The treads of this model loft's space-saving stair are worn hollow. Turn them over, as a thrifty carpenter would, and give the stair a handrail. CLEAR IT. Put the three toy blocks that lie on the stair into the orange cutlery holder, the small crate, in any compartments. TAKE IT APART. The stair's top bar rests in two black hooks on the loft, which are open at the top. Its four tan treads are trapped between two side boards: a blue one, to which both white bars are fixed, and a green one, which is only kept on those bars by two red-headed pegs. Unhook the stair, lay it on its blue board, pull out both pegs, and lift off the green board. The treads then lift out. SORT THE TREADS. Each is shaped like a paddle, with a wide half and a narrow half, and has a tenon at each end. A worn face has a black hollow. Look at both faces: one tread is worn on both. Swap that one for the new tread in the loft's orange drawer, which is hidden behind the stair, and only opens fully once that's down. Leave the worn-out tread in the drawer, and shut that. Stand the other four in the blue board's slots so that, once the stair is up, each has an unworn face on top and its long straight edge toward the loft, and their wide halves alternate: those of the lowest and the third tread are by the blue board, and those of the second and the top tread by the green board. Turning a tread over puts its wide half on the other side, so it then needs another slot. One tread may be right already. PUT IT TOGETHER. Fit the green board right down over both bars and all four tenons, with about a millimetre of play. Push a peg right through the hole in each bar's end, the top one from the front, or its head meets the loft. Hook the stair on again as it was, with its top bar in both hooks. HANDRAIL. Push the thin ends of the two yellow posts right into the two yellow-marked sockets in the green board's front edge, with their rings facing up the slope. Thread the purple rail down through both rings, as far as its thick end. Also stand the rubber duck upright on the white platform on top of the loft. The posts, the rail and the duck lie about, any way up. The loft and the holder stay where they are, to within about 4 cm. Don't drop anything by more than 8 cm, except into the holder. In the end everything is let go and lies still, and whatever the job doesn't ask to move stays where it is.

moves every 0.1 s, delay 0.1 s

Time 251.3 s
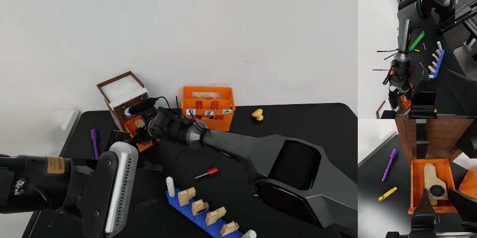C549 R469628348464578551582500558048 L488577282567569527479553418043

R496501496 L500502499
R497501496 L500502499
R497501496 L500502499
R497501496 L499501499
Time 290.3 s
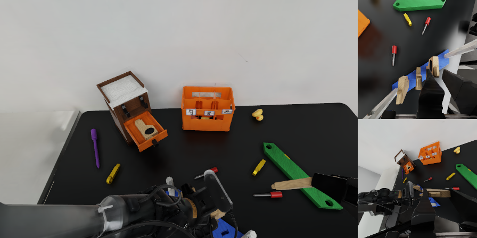C549 R556579284449555566582555518048 L516633284546587518535501406029

L505506502
L505504502
L504503502
L504502502
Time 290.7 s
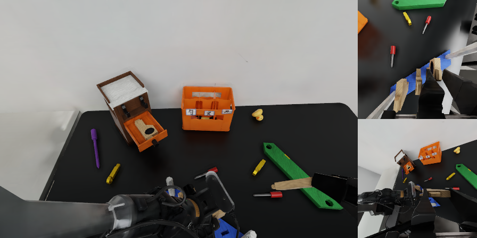C549 R556579284449555566582555518048 L517636284546587518535501406029

L503501501
hold
hold
hold
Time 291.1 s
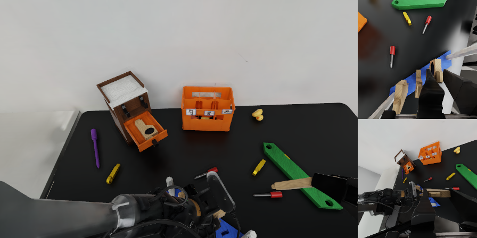C549 R556579284449555566582555518048 L518636284546587518535500406029

L501499501500500499495
L501499501500500499495
L500499500500500499490
L500500500500500500490
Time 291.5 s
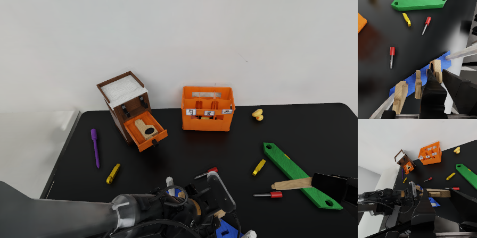C549 R556579284449555566582555518048 L518636284547586518535500406023

L499500501500500500490
L498500501500500500492
L499500500500500500493
L499500501500499500495
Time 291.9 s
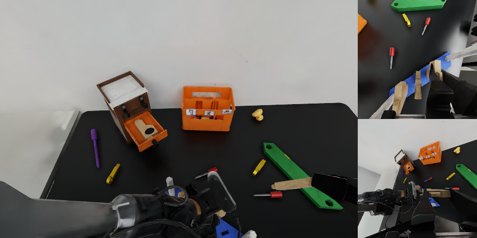C549 R556579284449555566582555518048 L518636284548586518534500406013

L498501501500499500495
L498499501500499500505
L498496501
L498490500
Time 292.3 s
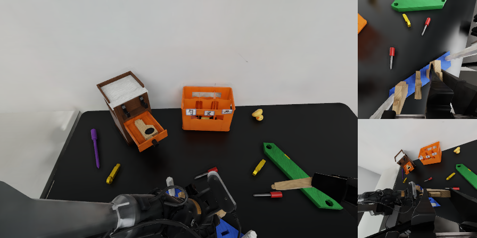C549 R556579284449555566582555518048 L518636284548586518535500406013

L498485500
L499472500
L499463500
L498456499
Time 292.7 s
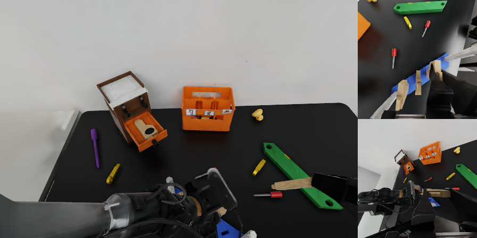C549 R556579284449555566582555518048 L518631285548586518536500407013

L496455499
L495461499
L494461499499500501500
L494459499498499501500
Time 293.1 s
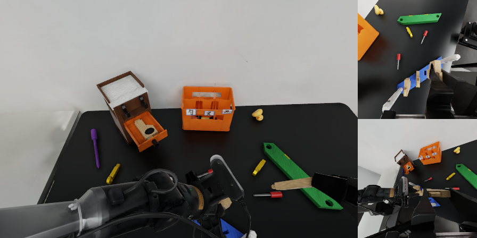C549 R556579284449555566582555518048 L519617285548586518535500406013

L494464499
L492468499495496499500
L490472498492492497500
L489478497488489494500
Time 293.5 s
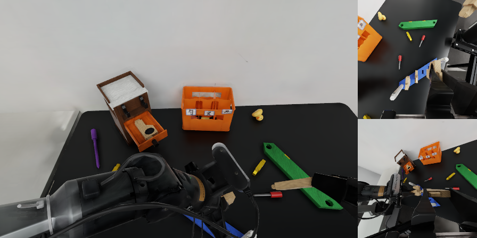C549 R556579284449555566582555518048 L519606284549586516536497407013

L489481496485486491500
L490484495483484489500
L490485494482484489500
L490487493482485489500
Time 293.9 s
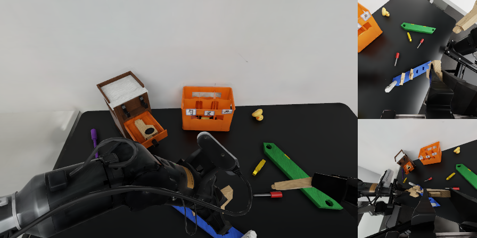C549 R556579284449555566582555518048 L517600283556582512547480414013

L491487493481485489500
L492485493482485488500
L493483493482486488500
L493482494482486487500
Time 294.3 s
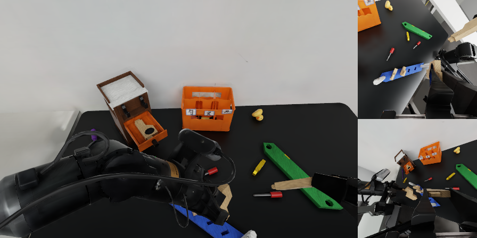C549 R556579284449555566582555518048 L515595282565576507556459428013

L493481495482486487500
R498505503498500498500 L494479495482487486500
R497510506497500496500 L494478495482487485500
R493523513493500491500 L494478496483488485500
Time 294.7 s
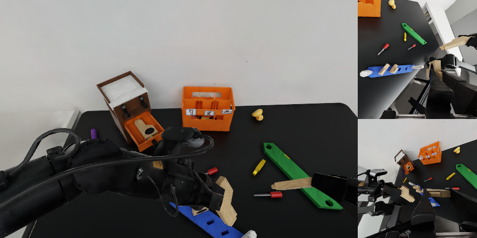C549 R556579284449555566582555518048 L514588282575566506558439446013

R489532518491500487500 L494478497484489485500
R490528515492501489500 L495483497488492489500
R490529515494501488500 L496484497489493490500
R488532516494500487500 L495483497489493489500
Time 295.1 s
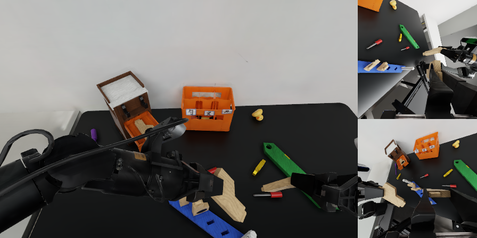C549 R553588288455566560587546515048 L514581282584554508553424463013

R487533514494499487500 L495484497489493489500
R484535511495497486500 L495482498489493488500
R482536509496496485500 L494480498489493488500
R482534507497495485500 L494481498490494488500
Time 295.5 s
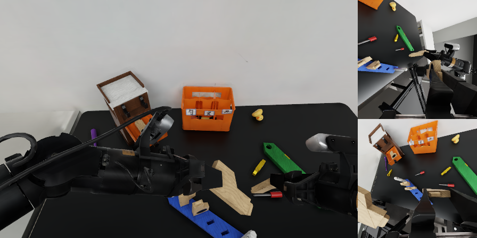C549 R548598293464576554593533514048 L513576283589545511546415475013

R481535504499494485500 L493480499490494487500
R480537501499493485500 L493479499490494486500
R482534500500493487500 L493480499491495487500
R481534497500492488500 L493479499492495487500
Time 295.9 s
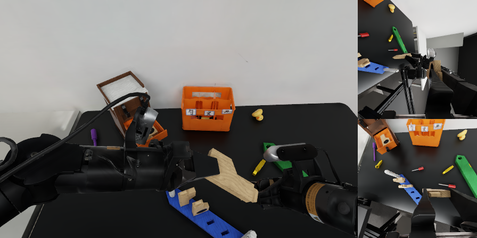C549 R541610294474582550596518521048 L511569285593533516535407488013

R480535494501491487500 L492478499492495487500
R482530494501492489500 L493481498493496488500
R477526491501494491500 L494484497493497490500
R474521489501495493500 L495488497494498492500
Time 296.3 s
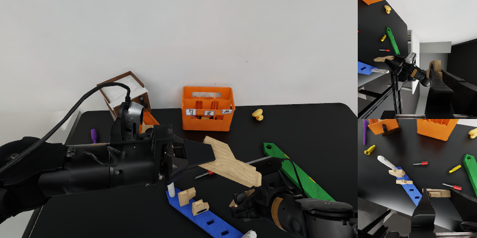C549 R534620291479585548595505531048 L509563287595522521524403497013

R478515491501497495500 L496492496496499494500
R477507494 L497495495497500496500
R478503496 L498498494498501498500
R479502496 L498499495
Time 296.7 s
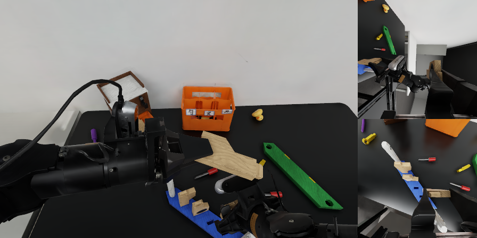C549 R526626288481586547593501536048 L508560287596518523518402501013

R483501497 L499499495
R489503499 L499499495
R494505501502502498500 L499499495
R496506502502502498500 L498500495
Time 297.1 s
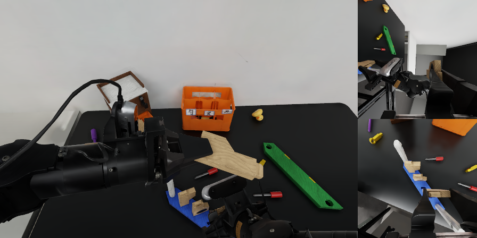C549 R520627285480586546593502537048 L508560287596518524518402501013

R496505503502502498500 L499499495
R496503503 L499499495
R497504503 L499499495
R499505503 L499499495
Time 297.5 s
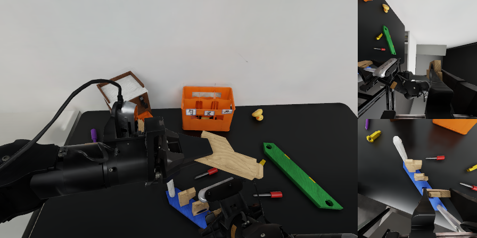C549 R519629285481586547593501536048 L508560287596518524518402501013

R499504503 L499499495
R500502502 L499500495
R502501502 L499500495
R502501502 L499500496
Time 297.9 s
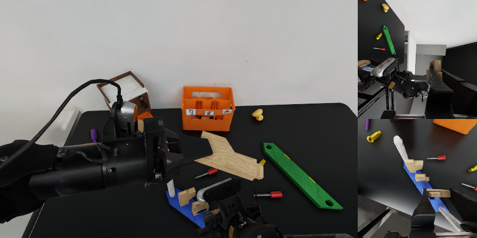C549 R518630285481586547593501536048 L508560287596518523518402501013

R502501502 L499500497
R502501502 L499501497
R502501502 L499501497
R502501502 L499501497
R502501502 L500501498
R502500502 L500501498
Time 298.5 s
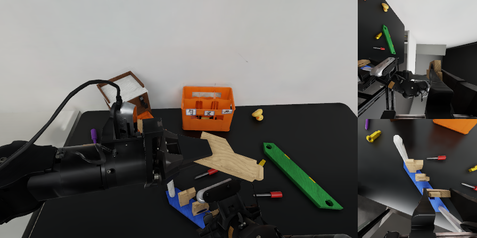C549 R518630285481586547593501536048 L508560287596517523518402501013

R502499502 L500501498
R502499502 L500501498
R502499502 L500501498
R502499502 L500501498
R502499502
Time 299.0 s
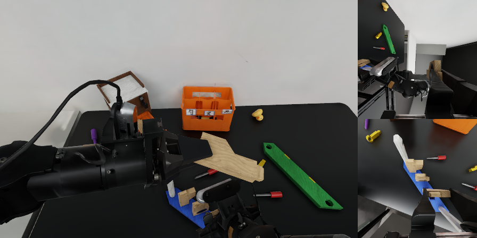C549 R518631285481586547593501536048 L508560286596517523518402501013

R502499502
hold
hold
hold
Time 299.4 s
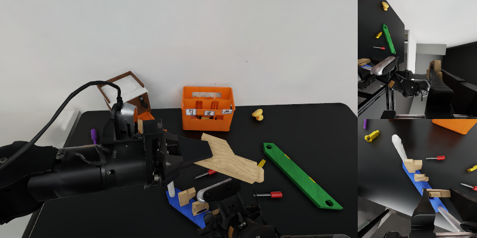C549 R519630285482586548594500535048 L508560286596518522518402502013

hold
R500500501
R499501501
R499503501501500501500
R499504501
R499505500
R500506499501499501500
R500505498
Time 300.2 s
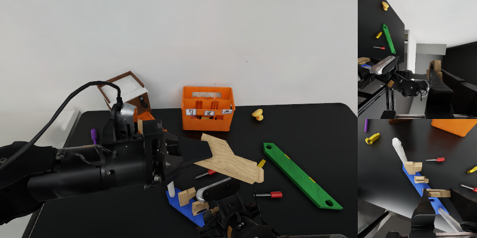C549 R518631287482585550594500535048 L508560286596517522518402502013

R501505497
R500504496
R501504496
R501504496
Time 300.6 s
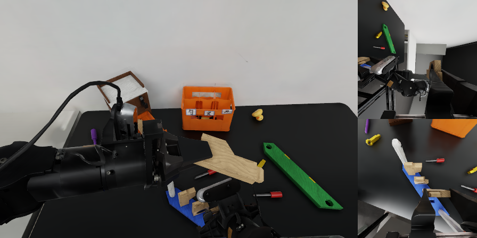C549 R518631287481584551594500535048 L508560286596517522518402502013

R501504496
R501504496
R501504497
R501504497
R501504496
R501504497
R501504497
R501504497
R501505496
R501505496498499499500
R500505497
R500505497497499499500
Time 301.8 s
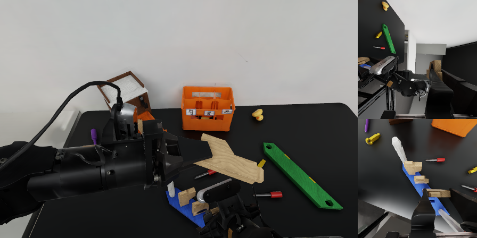C549 R518631287481584551594500535048 L508560286596517522518402502013

R500505497497499500500
R499505496497499500500
R500504498
R501503499
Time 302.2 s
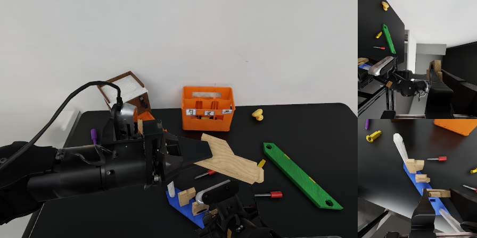C549 R518632286480585549593500537048 L508560286596517522518402502013

R501503499
R501503499
R501502499
R501502499
R501502499
R501502499
R501502499
R501502499
R501502499
R501502499
R501502499
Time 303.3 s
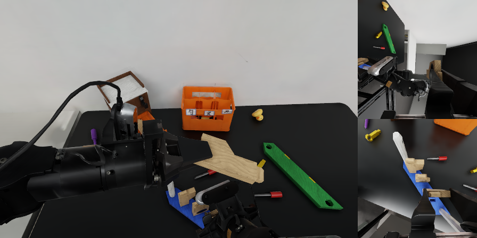C549 R518633286481585549593500537048 L508560286596517522518402502013

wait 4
R501501500
R501502500
R501504501500501500500
R501505501
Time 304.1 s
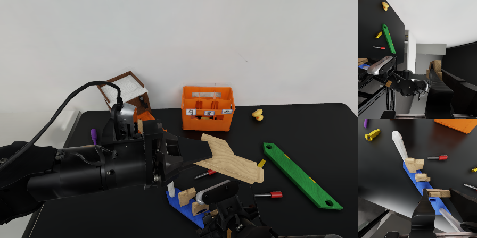C549 R518633286481586548593501536048 L508560286596517522518402502013

R501505501
R501505500
R501505500
R501504500
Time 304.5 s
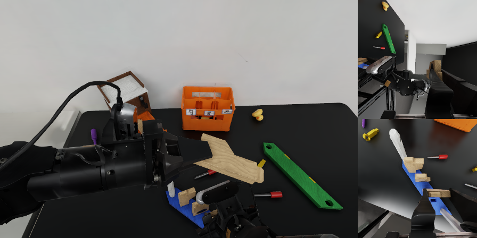C549 R518634286481586548594501535048 L508560286596517522518402502013

R501504499
R501502499
hold
hold
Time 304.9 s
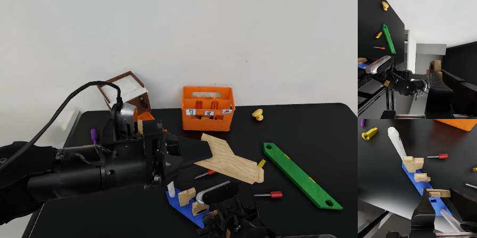C549 R518635286481586548594501535048 L508560286596517522518402502013

hold
R501502500
R501503499
R501504499
R500505499501500500500
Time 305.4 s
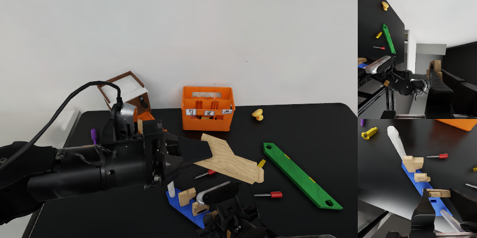C549 R519635286481586548594501535048 L508560286596517522518402502013

R500505499
R501504500
R501504499
R501504499
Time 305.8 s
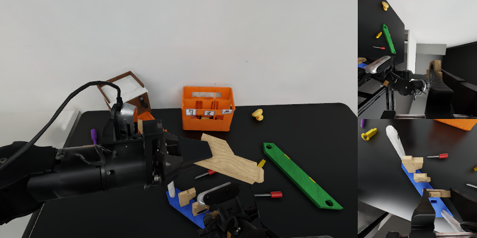C549 R519636286480585549594502535048 L508560286596517522518402502013

R501504499
R501504499
R501504499
R501504499
R501504499
R501504498
R500504498
R501504498
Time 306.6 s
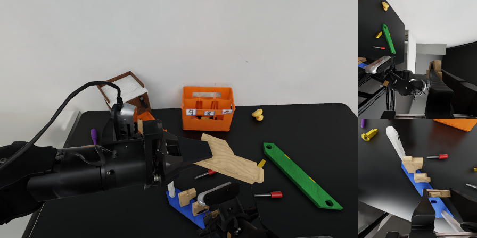C549 R519636286480585549594502535048 L508560286596517522518402502013

R501504499
R501504499
R501504499
R501504498500500499516
R501504498500500499516
R501502499500500499510
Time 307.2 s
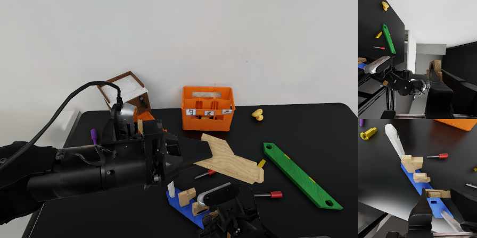C549 R519637286481585549594501535058 L508560286596517522518402502013

R499499500
R498498500
R498498500
R499493497
R500489495
R503479490500498501500
R508470488500497500500
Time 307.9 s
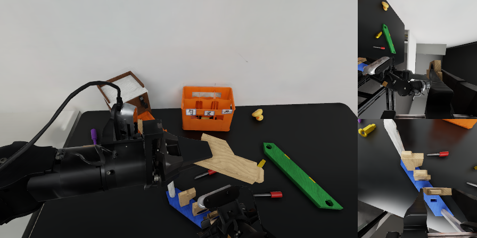C549 R519637284481586548593501536063 L508560286596517522518402502013

R516466490500492500500
R522467492499488500500
R525470494500483501500
R525472495501480502500
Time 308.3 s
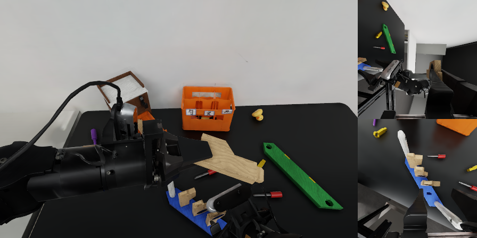C549 R523627281475586545589502545063 L508560286596517522518402502013

R523475495504478504500
R520475495505477506500
R514474498509479508500
R509472502512481509500
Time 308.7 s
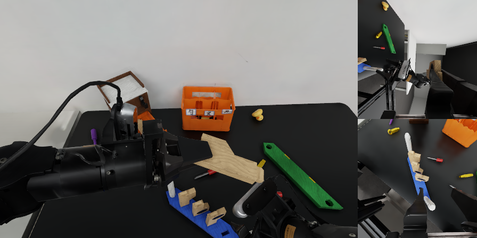C549 R532619280463583542576502565063 L508560286596517522518402502013

R500468511515486511500
R493464519518489513500
R489459524520491514500
R488456525522491513500
